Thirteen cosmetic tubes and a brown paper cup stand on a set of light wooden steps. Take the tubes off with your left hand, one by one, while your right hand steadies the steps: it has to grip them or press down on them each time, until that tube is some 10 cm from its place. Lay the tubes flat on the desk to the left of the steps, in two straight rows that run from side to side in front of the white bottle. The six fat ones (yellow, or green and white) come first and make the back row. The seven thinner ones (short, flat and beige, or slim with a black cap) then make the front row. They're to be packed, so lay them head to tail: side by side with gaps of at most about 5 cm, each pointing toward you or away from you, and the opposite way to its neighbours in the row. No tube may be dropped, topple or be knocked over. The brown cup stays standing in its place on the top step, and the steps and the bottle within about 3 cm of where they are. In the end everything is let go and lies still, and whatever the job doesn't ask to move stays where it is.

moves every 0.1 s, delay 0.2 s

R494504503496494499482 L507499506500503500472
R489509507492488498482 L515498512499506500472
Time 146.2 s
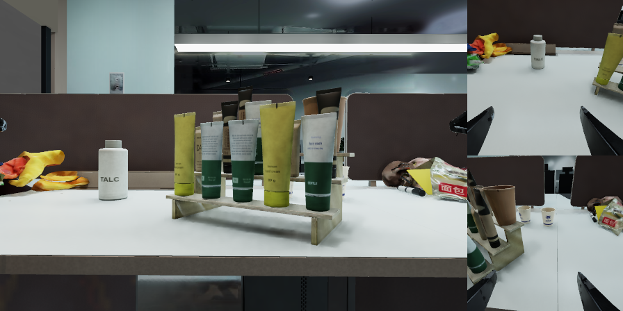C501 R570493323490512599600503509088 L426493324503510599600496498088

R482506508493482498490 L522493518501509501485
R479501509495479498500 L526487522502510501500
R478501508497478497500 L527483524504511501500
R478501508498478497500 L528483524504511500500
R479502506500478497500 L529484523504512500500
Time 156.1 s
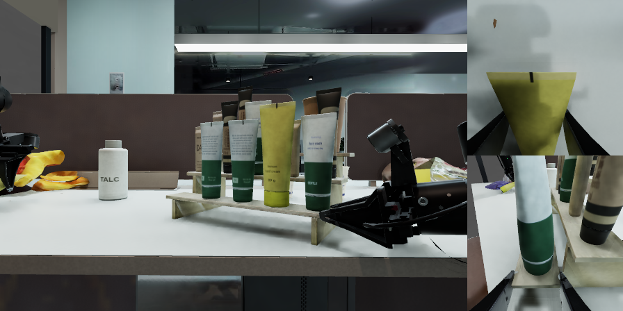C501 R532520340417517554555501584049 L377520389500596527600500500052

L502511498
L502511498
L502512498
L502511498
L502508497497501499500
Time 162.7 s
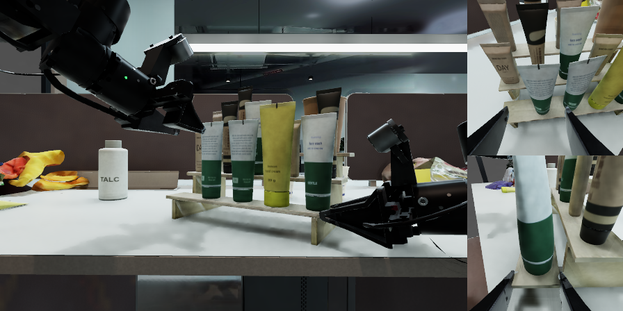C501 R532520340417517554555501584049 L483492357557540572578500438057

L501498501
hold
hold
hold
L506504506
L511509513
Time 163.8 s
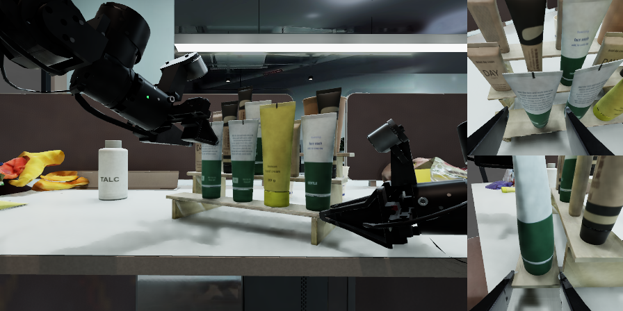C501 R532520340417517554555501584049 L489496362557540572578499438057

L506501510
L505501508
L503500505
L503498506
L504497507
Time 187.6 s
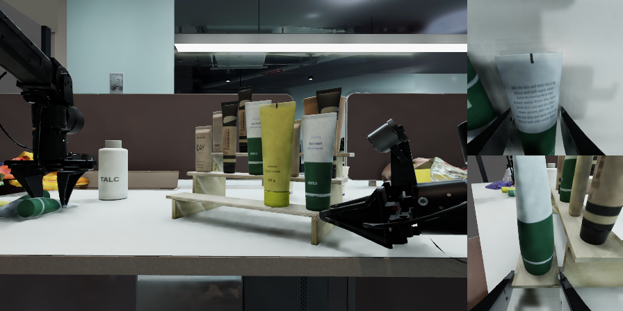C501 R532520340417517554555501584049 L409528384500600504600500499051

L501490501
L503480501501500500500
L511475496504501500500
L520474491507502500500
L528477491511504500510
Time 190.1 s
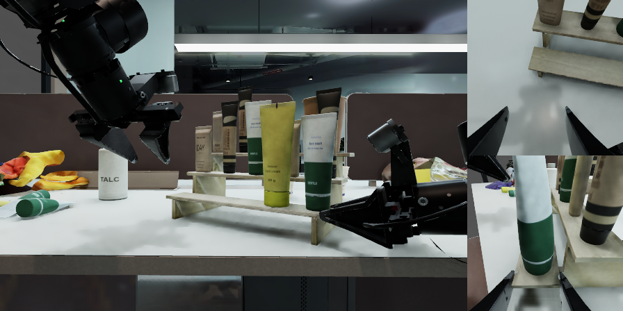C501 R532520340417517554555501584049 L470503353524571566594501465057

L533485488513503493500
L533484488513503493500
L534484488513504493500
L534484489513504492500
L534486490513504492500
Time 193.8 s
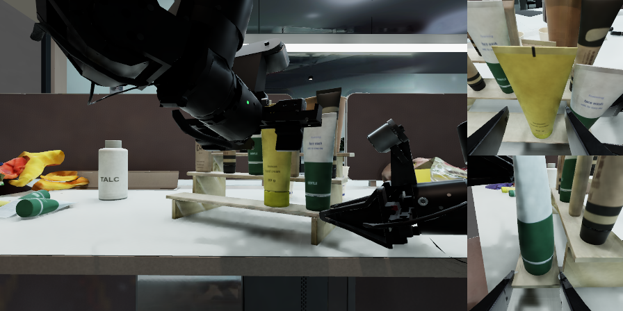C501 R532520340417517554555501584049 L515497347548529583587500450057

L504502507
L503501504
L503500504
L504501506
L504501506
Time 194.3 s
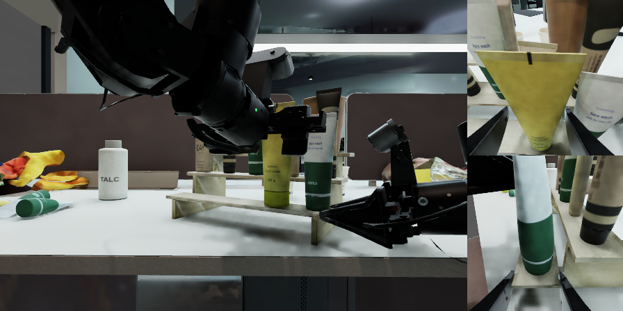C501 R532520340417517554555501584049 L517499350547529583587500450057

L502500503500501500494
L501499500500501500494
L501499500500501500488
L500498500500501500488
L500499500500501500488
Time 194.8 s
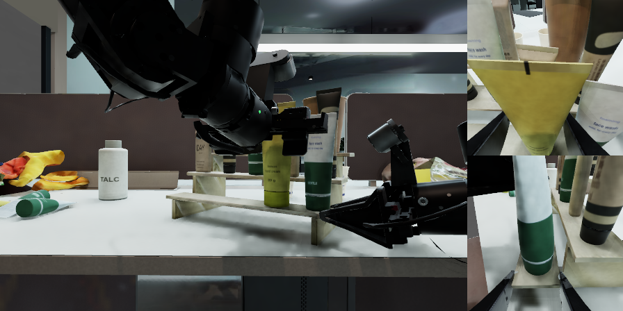C501 R532520340417517554555501584049 L518499352548529583587500450051

L500499500500501500494
L500499500500501500494
L500499500500500500494
L500499500500500500504
hold
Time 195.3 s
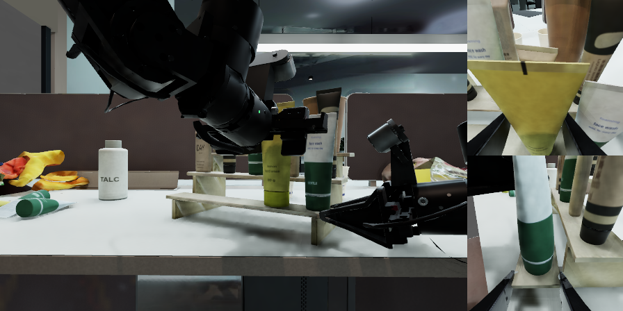C501 R532520340417517554555501584049 L518499352548529583586500450049

L496492494500500501500
L493484489501500503500
L487482484503501509500
L482487482504502516500
L479496488504503521500
L479502494503503523500
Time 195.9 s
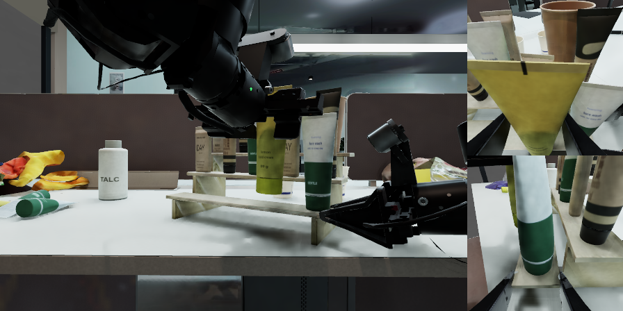C501 R532520340417517554555501584049 L516494348548530582586504449049

L478506500503503523500
L477506504503504523500
L477506507503505522500
L478506508503506522500
L479506509503507522500
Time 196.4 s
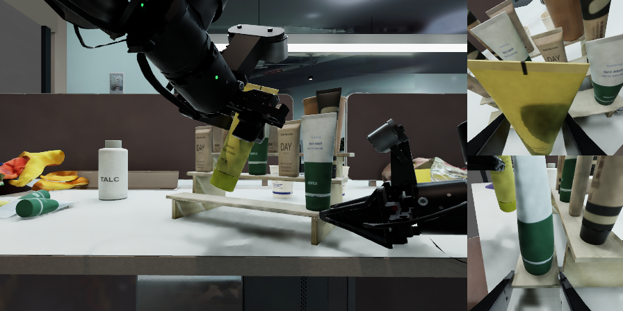C501 R532520340417517554555501584049 L504494346540543581574537444049

L479505510502508522500
L480504510502508521500
L480505511502508520500
L479506511501509520500
L479505512500510521500
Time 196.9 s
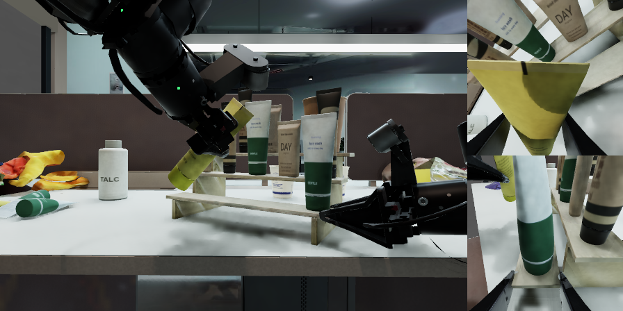C501 R532520340417517554555501584049 L493497351532554578550561438049

L479505511500511521500
L479506511500511520500
L479508511499511520500
L480508511499512520500
L479509511498513520500
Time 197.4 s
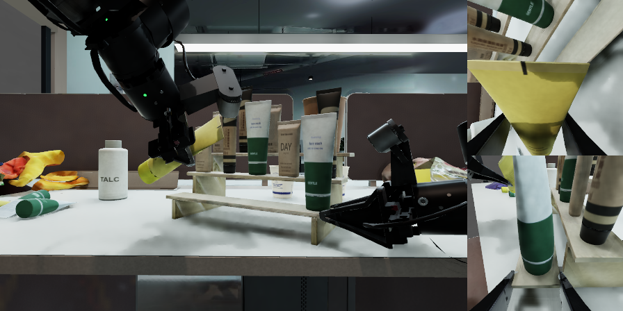C501 R532520340417517554555501584049 L482500356525563573518571432049

L479509511498513519500
L479509512497513519500
L479509511497514519500
L478509511496515518500
L478509511496515518500
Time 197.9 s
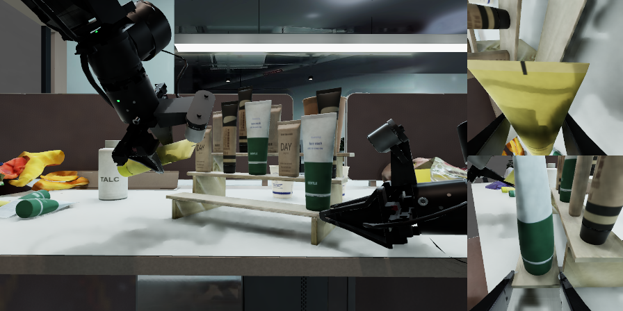C501 R532520340417517554555501584049 L471503362517572567483569430049

L479509511496515517500
L479510510495516517500
L478510510495517516500
L478510510494517516500
L479510510494517515500
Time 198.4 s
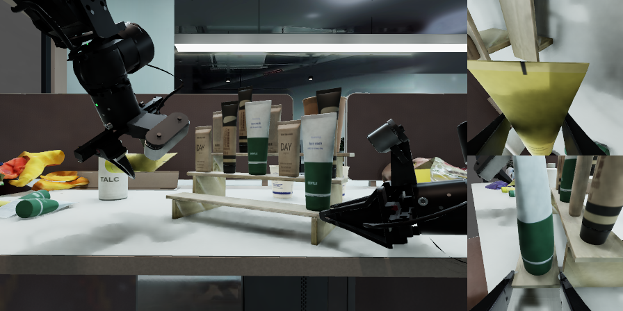C501 R532520340417517554555501584049 L460507368511580559450555433049

L479510510493518514500
L478510509493518514500
L477511509493518514500
L478511509492519513500
L478511509492519512500
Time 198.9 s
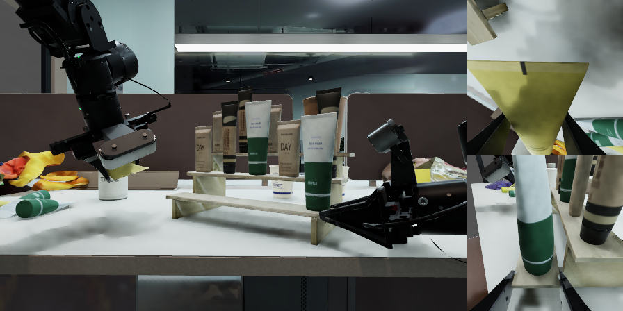C501 R532520340417517554555501584049 L448510373506587549424535446049

L478510508492520511500
L478511508491520511500
L478511508491520510500
L478512507490521509500
L477514506490520508500
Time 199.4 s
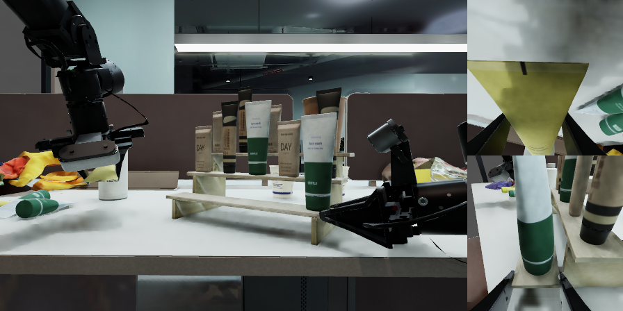C501 R532520340417517554555501584049 L437514380502593538407515468049

L479516504491518507500
L486514501493513505500
L491514499495508503500
L494514499497505501500
L495514499498503500500
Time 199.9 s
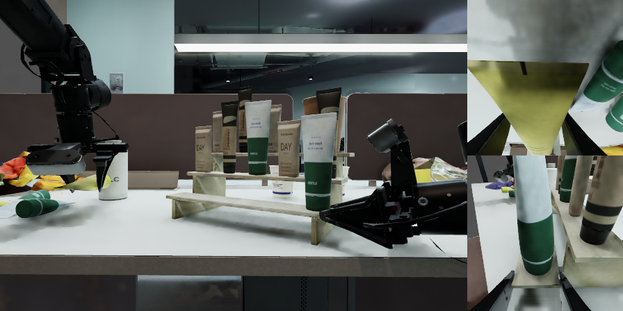C501 R532520340417517554555501584049 L428519383500596528401503490049

L496512499
L498509498
L499509498
L499510497
L498512497
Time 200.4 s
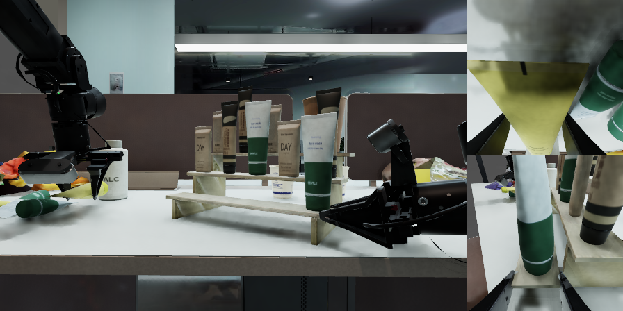C501 R532520340417517554555501584049 L425523384500596527400501495049

L497512497
L498510498
L500507497
L501505497
L501504497
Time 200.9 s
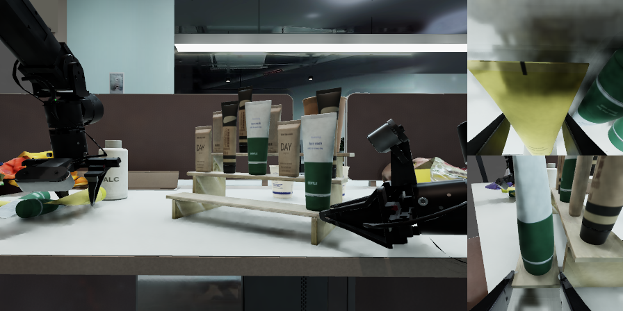C501 R532520340417517554555501584049 L424526384500596526400501495049

L501503498
L501503497
L501503498
L501502498
L501502498
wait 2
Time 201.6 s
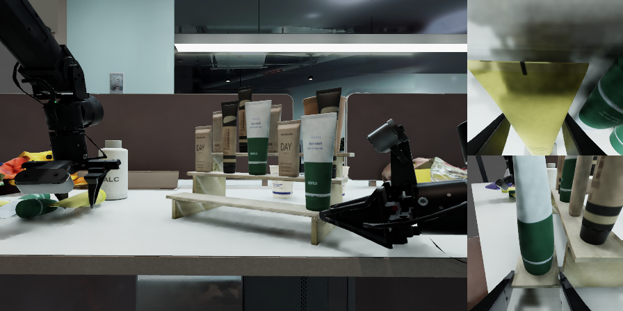C501 R532520340417517554555501584049 L424527383500597525400502495049

L500500500499501500514
L500500500499501500511
L500500500500500500506
hold
L501491499
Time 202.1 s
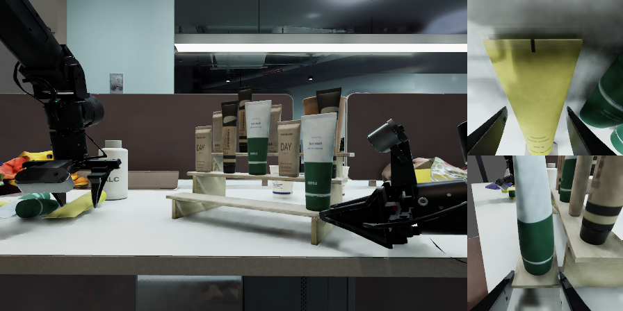C501 R532520340417517554555501584049 L424527383500597525400502495060

L503481500
L510473496502495499500
L516470492505490497500
L522478488507484494500
L523487487508481493500
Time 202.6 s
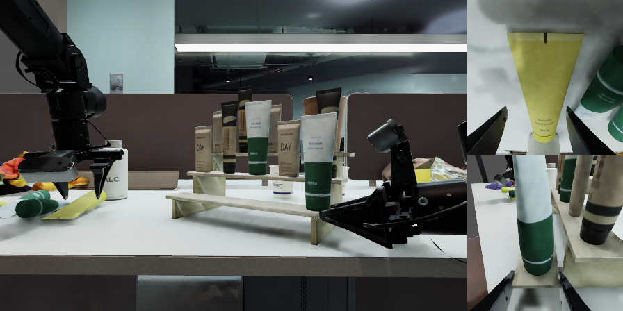C501 R532520340417517554555501584049 L427521382501596526400503493060

L523491488509480492500
L523489489509479491500
L522488490510479489500
L523489490510480489500
L523489490509480488500
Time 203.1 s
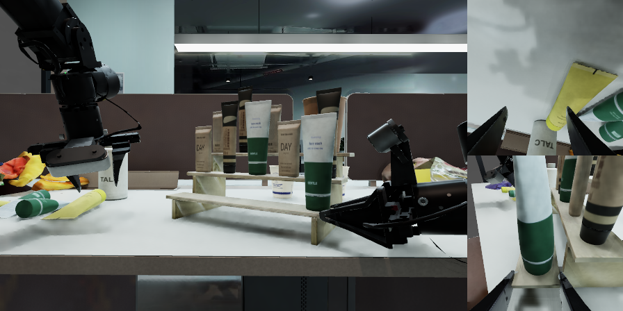C501 R532520340417517554555501584049 L439516374504593537407517468060

L523489490509480487500
L523489490509481487500
L523489490508481486500
L523489491508482485500
L523489490508482484500
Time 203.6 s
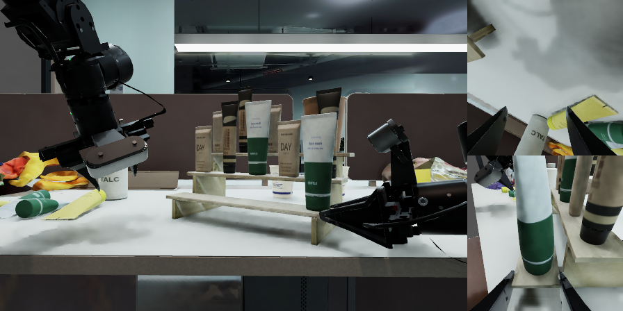C501 R532520340417517554555501584049 L451512367508587549424537447060

L523489490507482484500
L523488490507482483500
L523488491507483482500
L523488491507483482500
L524488491506484481495
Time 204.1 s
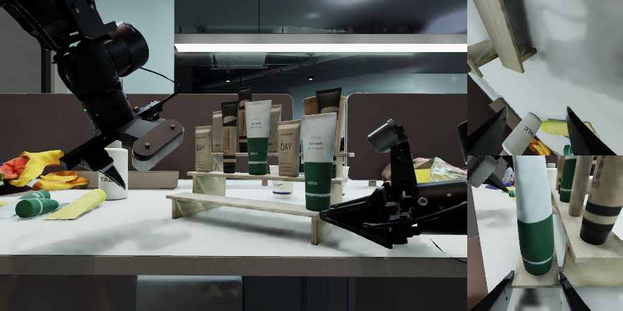C501 R532520340417517554555501584049 L462509360514579560450558435060

L523488490506484481495
L523488490506485480500
L523488490505485479500
L523488491505486479500
L523487491504486479500
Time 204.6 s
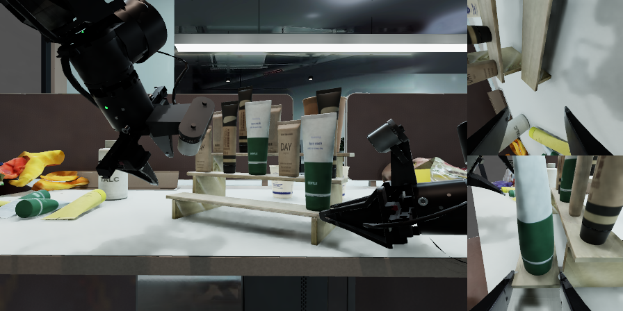C501 R532520340417517554555501584049 L474506353521570568482571432056

L523487490504487478500
L523487490504487477500
L523487490503488477500
L522486491503488477500
L522487490502489477500
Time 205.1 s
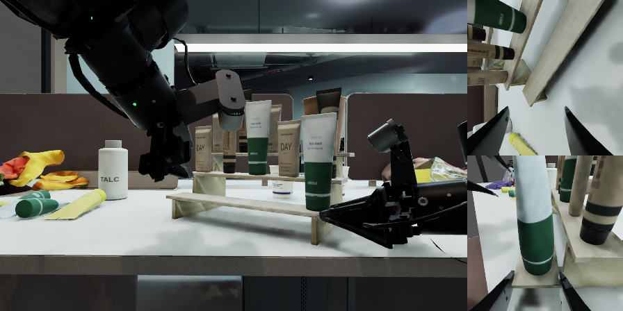C501 R532520340417517554555501584049 L486503346528560575517574434056

L522487490502489476500
L523488490501490476500
L522488491501491476500
L522489491500491476500
L522489491500491476500
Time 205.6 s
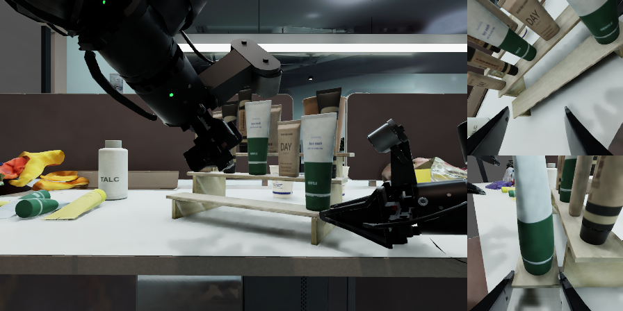C501 R532520340417517554555501584049 L497499340536549579548563439056

L523490491499492475500
L522490492499493475500
L522490493499494475500
L523490494498494475500
L522491496498495477500
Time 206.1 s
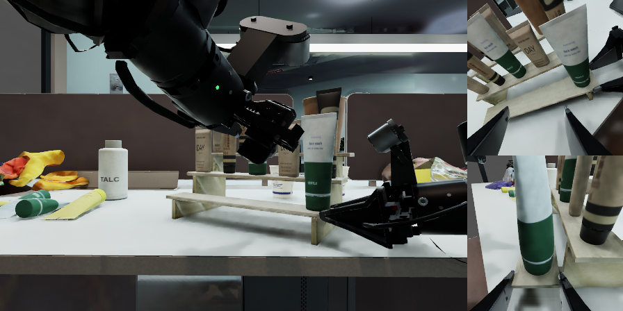C501 R532520340417517554555501584049 L508497334543538582570543443056

L519491498498496479500
L515490500499496482500
L509491501500497488500
L507493502500497490500
L508494503500497490500
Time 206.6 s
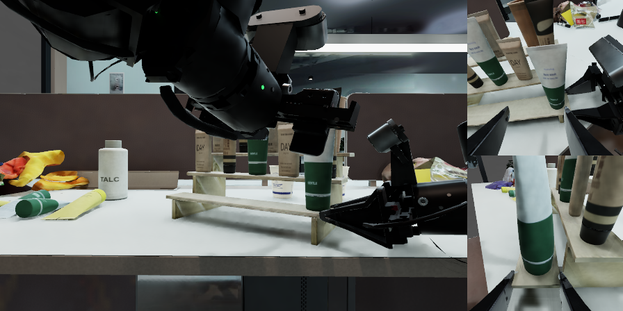C501 R532520340417517554555501584049 L518496331549528583582517445056

L509495503500498490500
L508494503500498490500
L508494502500498491500
L509494501499499491500
L506494502500499492500
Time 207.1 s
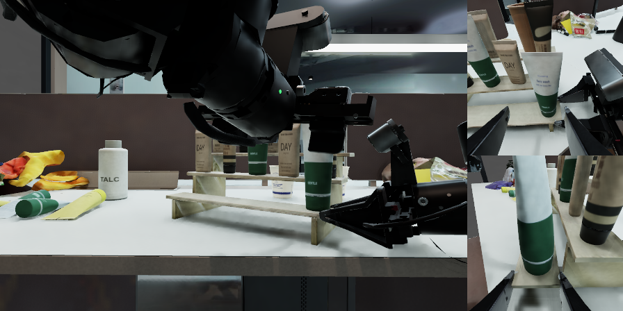C501 R532520340417517554555501584049 L521496332550524583584507447056

L503494502500499494500
L502494501501499496500
L501495501501499497500
L501495501501499497500
L501495502
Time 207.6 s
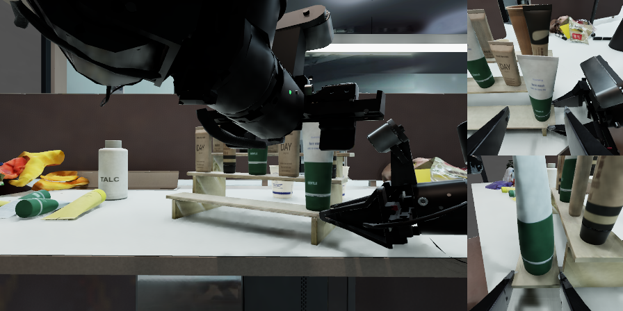C501 R532520340417517554555501584049 L523496332551522583585502447056

L500496502
L500498501
hold
hold
hold
